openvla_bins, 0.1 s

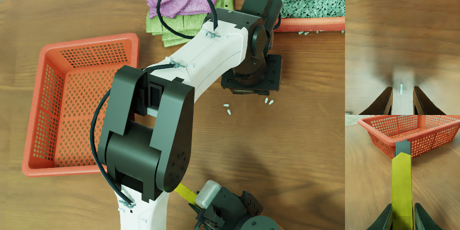R 45 147 801, -68 -34 65, 58 -80 19, 20. L 163 -53 924, 29 29 91, 95 7 -32, 19. Camera 852, -27 -40 -88

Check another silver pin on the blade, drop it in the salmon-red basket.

128 128 128 128 128 128 0 128 128 129 128 128 128 56
